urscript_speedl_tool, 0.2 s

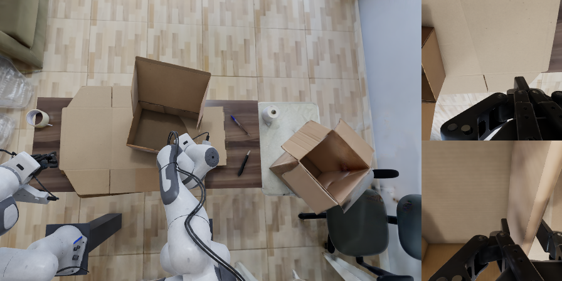R -80 1103 107, -48 87 11, -22 0 -98, 37. L -504 924 82, 10 89 44, -99 6 11, 0. Camera 1250, 10 98 16, 100 -10 0

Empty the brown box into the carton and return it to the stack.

speedl(in_tool([0.000, 0.000, 0.000, 0.00, 0.00, 0.00]), a=5) # right
rq_move(141) # right
speedl(in_tool([0.000, 0.000, 0.000, 0.00, 0.00, 0.00]), a=5) # left
rq_move(255) # left
